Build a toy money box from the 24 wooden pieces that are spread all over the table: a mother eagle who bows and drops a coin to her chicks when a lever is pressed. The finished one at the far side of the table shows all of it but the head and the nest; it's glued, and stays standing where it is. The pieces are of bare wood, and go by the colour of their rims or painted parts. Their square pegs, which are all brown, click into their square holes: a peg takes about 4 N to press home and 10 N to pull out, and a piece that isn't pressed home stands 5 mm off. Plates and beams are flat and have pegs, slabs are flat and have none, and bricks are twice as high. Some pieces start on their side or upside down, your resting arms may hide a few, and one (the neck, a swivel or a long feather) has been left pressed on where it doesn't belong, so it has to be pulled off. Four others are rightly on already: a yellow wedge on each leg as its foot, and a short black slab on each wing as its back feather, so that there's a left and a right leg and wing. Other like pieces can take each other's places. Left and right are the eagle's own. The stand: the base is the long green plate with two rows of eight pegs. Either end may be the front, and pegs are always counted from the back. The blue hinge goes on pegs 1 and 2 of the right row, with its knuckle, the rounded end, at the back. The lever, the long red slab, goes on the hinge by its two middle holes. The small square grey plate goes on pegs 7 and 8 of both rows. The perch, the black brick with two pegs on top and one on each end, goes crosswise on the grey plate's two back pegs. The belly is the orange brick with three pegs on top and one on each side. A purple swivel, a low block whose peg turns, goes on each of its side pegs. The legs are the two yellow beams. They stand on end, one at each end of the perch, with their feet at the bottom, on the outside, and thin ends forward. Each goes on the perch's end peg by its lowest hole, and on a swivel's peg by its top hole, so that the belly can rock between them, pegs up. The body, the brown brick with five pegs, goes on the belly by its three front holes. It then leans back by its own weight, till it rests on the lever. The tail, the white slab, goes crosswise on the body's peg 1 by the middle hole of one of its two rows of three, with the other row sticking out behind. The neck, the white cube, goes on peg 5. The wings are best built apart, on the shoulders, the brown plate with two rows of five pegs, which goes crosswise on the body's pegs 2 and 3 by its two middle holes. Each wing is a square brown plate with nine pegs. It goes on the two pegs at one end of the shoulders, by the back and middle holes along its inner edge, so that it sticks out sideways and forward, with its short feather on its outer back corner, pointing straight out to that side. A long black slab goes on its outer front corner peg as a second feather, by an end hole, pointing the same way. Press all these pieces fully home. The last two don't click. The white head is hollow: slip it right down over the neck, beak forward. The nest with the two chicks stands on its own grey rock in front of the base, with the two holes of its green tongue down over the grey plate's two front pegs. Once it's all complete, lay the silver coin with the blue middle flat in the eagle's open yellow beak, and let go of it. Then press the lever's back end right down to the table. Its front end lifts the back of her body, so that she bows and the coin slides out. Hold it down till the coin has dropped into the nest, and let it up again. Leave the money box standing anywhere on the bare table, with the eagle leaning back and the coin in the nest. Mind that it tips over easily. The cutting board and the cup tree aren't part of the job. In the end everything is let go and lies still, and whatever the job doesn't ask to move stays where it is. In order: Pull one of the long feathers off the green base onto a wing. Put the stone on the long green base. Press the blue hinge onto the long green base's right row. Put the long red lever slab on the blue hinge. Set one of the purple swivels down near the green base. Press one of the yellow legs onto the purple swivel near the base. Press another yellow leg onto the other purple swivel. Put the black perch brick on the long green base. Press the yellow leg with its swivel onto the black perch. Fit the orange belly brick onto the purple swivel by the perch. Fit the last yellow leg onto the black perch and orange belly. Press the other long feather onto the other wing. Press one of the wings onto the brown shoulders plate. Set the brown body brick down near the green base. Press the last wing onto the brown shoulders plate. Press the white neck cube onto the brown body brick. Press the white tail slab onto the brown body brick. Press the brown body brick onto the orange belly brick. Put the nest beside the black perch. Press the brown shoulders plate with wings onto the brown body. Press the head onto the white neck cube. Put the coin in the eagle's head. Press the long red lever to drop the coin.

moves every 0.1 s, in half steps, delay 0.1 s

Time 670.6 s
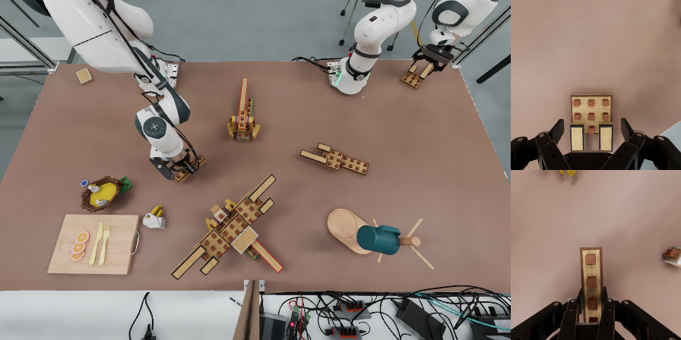C570 R424724332499600498429500570032e379579408 L713715462499600501423499564089e630570491

L495502488
L498500494
hold
hold
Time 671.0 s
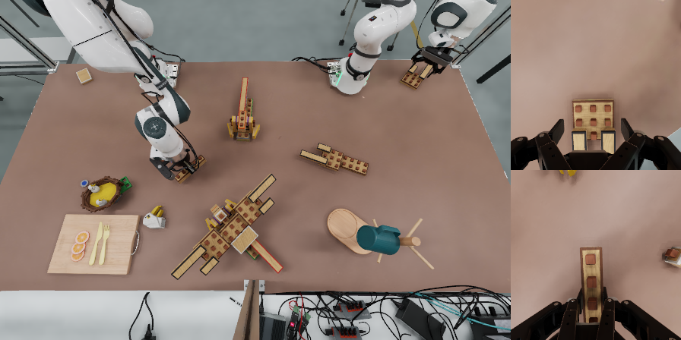C570 R424724332499600498429500570032e379579408 L712715460499600500424499565089e630570491

hold
R500510502
R500520502502498500490
R500524502
R500528502
R500532500
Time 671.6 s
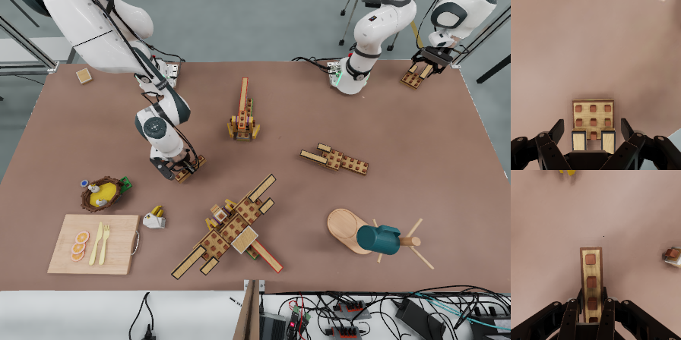C570 R424725332499600498429500570032e379580408 L712715460499600500423499564089e630570491

R500534498
R500534498
R502532498
R504528498502500498490
